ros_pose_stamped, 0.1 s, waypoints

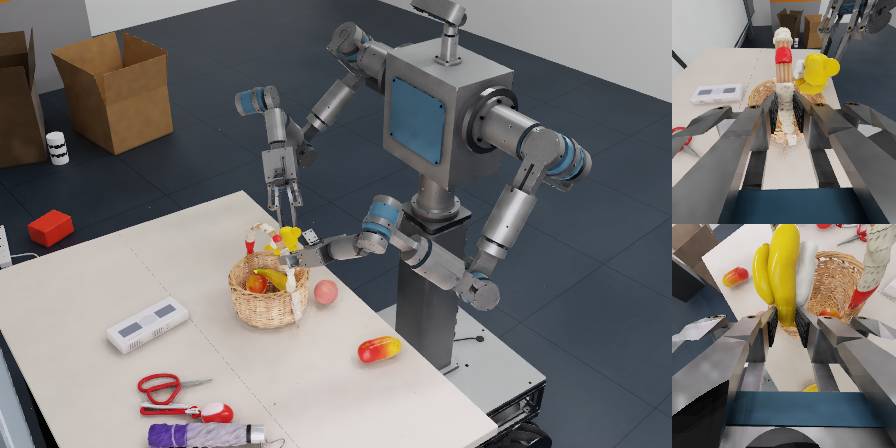R 434 -64 178, 24 60 -76, 80 -57 -20, 22. L 515 68 211, 9 -81 -58, -99 -11 0, 18. Camera 1204 1305 1275, -46 -69 -56, -83 56 0
right_pose: {position: {x: 0.4335, y: -0.0636, z: 0.1775}, orientation: {x: -0.848, y: -0.400, z: -0.254, w: 0.235}}
right_gripper: {position: 0.0221}
left_pose: {position: {x: 0.5154, y: 0.0679, z: 0.2113}, orientation: {x: 0.661, y: -0.593, z: 0.342, w: 0.307}}
left_gripper: {position: 0.0180}

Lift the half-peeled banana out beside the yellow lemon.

right_pose: {position: {x: 0.3739, y: -0.1060, z: 0.1452}, orientation: {x: -0.824, y: -0.461, z: -0.211, w: 0.255}}
right_gripper: {position: 0.0000}
left_pose: {position: {x: 0.5153, y: 0.0682, z: 0.2107}, orientation: {x: 0.663, y: -0.591, z: 0.341, w: 0.308}}
left_gripper: {position: 0.0000}
